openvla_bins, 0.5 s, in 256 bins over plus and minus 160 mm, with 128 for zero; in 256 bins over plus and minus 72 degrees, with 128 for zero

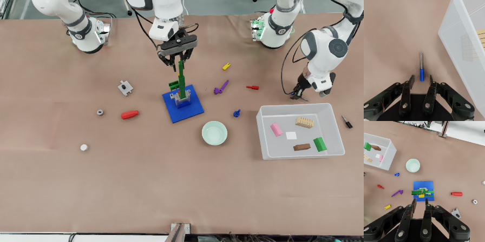R -15 -215 852, 12 56 82, -94 33 -9, 27. L 571 -140 1100, 4 35 94, -46 83 -30, 44. Camera 1022, -4 -35 -94

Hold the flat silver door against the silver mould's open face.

128 128 128 128 128 128 79 128 128 129 128 128 128 0
